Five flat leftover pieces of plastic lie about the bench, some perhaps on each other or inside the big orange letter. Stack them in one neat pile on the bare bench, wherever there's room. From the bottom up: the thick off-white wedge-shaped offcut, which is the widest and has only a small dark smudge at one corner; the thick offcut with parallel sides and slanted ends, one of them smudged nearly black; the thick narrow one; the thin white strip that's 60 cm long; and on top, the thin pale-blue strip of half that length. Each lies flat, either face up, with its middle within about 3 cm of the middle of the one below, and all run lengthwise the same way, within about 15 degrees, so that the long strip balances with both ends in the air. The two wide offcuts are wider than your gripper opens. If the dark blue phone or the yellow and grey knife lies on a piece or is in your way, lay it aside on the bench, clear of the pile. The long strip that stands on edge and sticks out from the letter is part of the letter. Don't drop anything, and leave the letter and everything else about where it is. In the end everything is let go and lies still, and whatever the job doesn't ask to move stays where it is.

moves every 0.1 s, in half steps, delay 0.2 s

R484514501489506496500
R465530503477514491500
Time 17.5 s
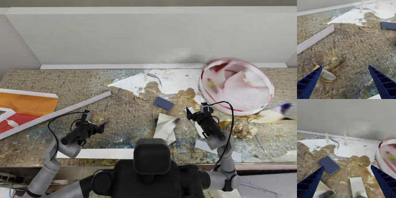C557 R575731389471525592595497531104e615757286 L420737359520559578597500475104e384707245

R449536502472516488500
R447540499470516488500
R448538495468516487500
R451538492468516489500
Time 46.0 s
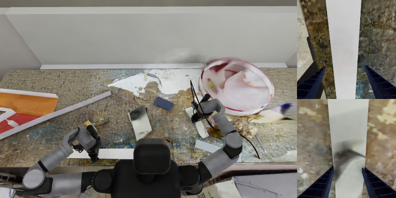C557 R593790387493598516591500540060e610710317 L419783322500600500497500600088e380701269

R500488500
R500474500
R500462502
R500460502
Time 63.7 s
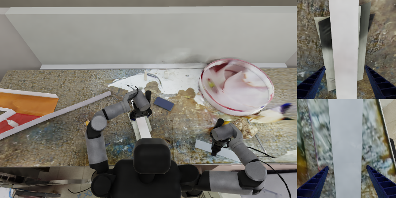C557 R616790334517598495469501405085e620697277 L487770380497599511595500531089e437697336

R500500502500500500460
R500500502500500500460
R498500502500500500460
R498500500500500500460
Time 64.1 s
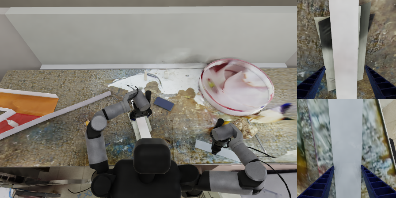C557 R616790334517598495468501405061e620697277 L487770380497599511595500531089e437697336

R500500500500500500460
R500486500
R500472500
R502464502
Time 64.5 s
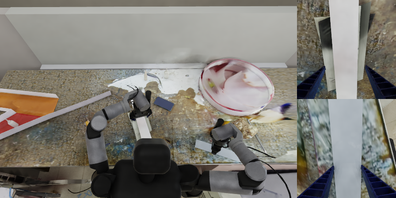C557 R616790334517598495468501405061e620697277 L487770380497599511595500531089e437697336

R502464502
R502478502
R502492502
hold
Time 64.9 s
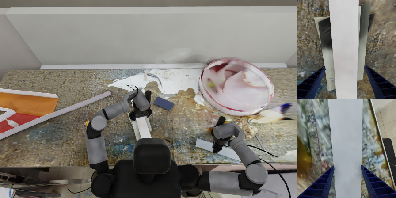C557 R615784334517598495469500405061e619696276 L487770380497599511595500531089e437697336

hold
R477488501 L475496495
R453478502 L451492492
R436476505502494500490 L435490487
R433478507500490500490 L434494484
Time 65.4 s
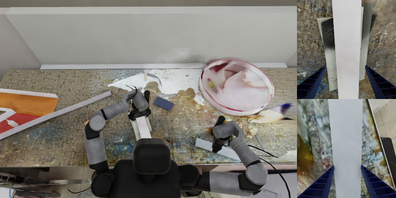C557 R613781334517598495467500406060e619696276 L484769380497599512595499531089e434696335

R431482510500484500490 L432492484
R430484514500480500490 L432494484
R431488516500474500490 L432492484
R431492518500468500490 L432492484
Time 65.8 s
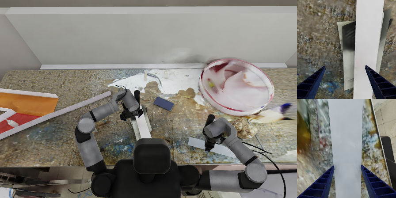C557 R599777336517598496474501403060e619697281 L470766378497599512595499531089e422695331

R430494520500464500490 L432492484
R432496523500462500490 L432494482
R432498523500462500490 L432494482
R432498523500462500490 L432492484
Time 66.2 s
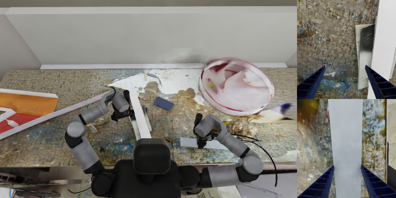C557 R585775340518598500497500400060e618699291 L456764375497599512595499531089e411694325

R432496523500460500490 L440494486
R434496523502462500490 L449496488
R434498523502462500490 L463498490
R434498523500462500490e470520567 L473498492
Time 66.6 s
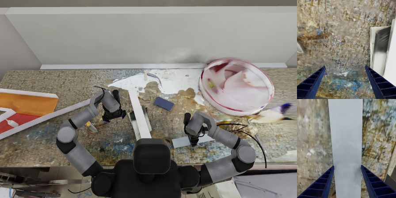C557 R572775344517598504524500403060e615701304 L443762373497599512595499531089e403694319

R432496523500462500490e464520566 L477498491
R432498523500462500490 L475500493
R432498525500462500490 L475500493
R432496525500462500490 L477500493e493492484
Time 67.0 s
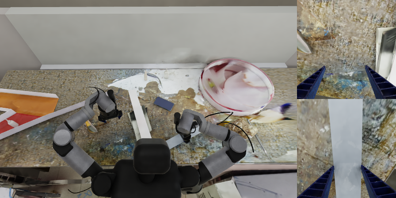C557 R558774349515598509550500413060e608704317 L438761372497599512595499531089e400694315

R432496523500464500490 L477498493e493490484
R434496523500464500490 L477496493
R434498523500462500490e450490537 L487498495
R432498523502462500490e446486534 L496502497
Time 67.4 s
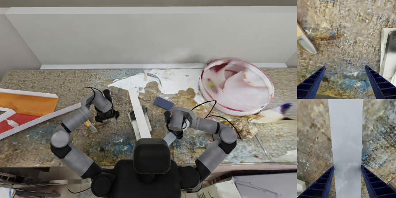C557 R544774354512598513572500430060e599706328 L433761371497599512595499531089e398693313

R434498523502464500490
R432498523500464500490
R432498523500464500490
R434498523500464500490
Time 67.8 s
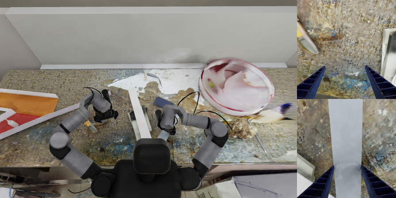C557 R531773358508598516588500453060e588705335 L432761370497599512595499531089e397693312

R434498523500464498490e441488520
R432498523500464498490e439484516
R432496523500464500490
R434498523500464500490
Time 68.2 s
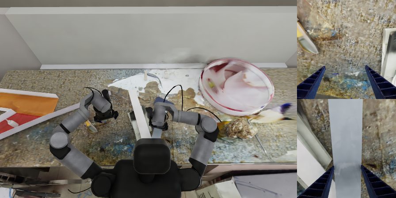C557 R517773363504598517598500479060e577705340 L432761370497599512595499531089e397693312

R434498525500464500490
R432498523500464500490
R458498514500482502490
R467498510500486502490
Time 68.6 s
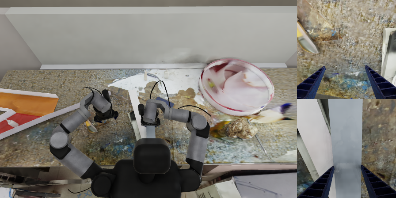C557 R503772367500598517600499507060e565704343 L432761370497599511595500531089e397693312

R465498513500480500490e467490499
R463498511502482500490e465488499
R473498511502488500490
R478506508500488500490
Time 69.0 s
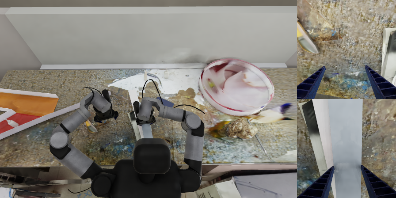C557 R496772370496598517598500520060e558704343 L432761370497599511595500531089e397693312

R478508508500488500490 Le503490496
R485514505500492500490 Le505490497
R489516504
R493516503500496498490
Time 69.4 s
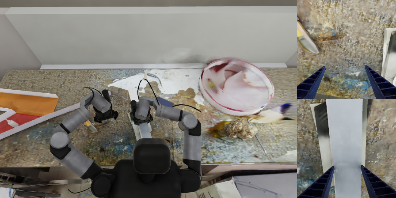C557 R491772371495598517596500529060e554704343 L431761370496599511595500531089e397693312

R496510501
R498510500
R500512500
R500514498
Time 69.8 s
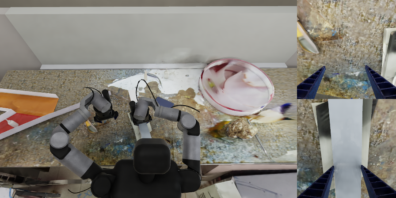C557 R490774372495598517595499531060e552705344 L432761370497599511595500531089e398692312

R498510498
R498508500
R498510500
R500508500
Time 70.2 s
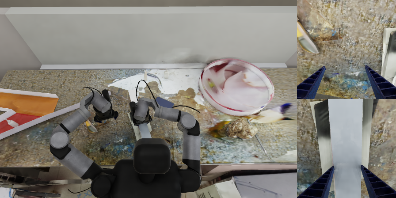C557 R490776372495598517595499531060e553706344 L432761370497599511595500531089e398692312

R500504498
hold
hold
hold
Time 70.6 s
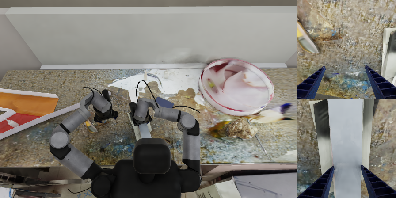C557 R490777372495598517595499531060e553706344 L432761370497599511595500531089e398692312

hold
R498502500500500500526
R500502500500500500526
R500502500500500500521
hold
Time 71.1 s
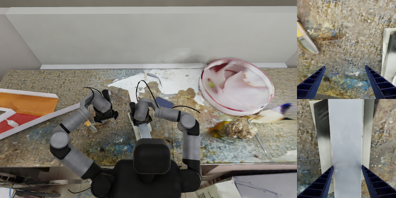C557 R490777372495598517595499531063e553706344 L432761370497599511595500531089e398692312

hold
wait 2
R500474500
R500450500
R514422503
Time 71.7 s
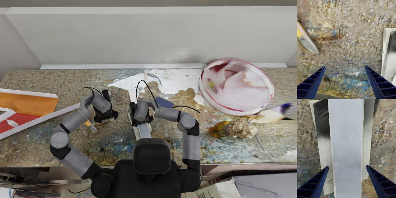C557 R490776372495598517595499531084e553706344 L432761370497599511595500531089e398692312

R530414504
R538410506
R538412502
R532426503
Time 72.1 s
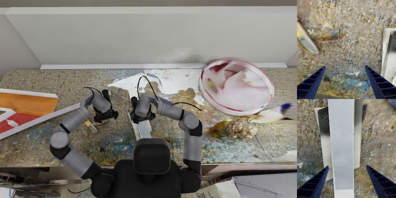C557 R494762372496598517595499531084e555700342 L432761370497599511595500531089e398692312

R526442503
R514470501
R504488501
hold
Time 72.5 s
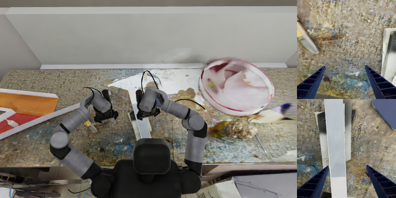C557 R500749372495598517595499531084e558694340 L432761370497599511595500531089e398692312

hold
hold
hold
hold
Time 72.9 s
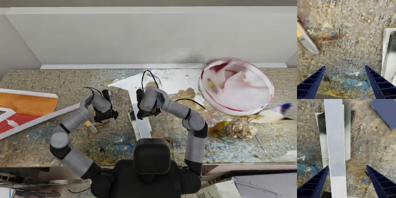C557 R501749372495598517595499531084e559694339 L432761370497599511595500531089e398692312

hold
hold
hold
hold
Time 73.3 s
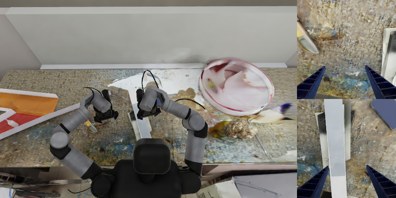C557 R501748372495598517595499531084e559694339 L432761370497599511595500531089e398692312

hold
hold
hold
hold
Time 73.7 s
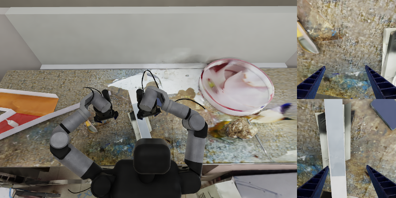C557 R501748372495598517595499531084e559694339 L432761370497599511595500531089e398692312

done
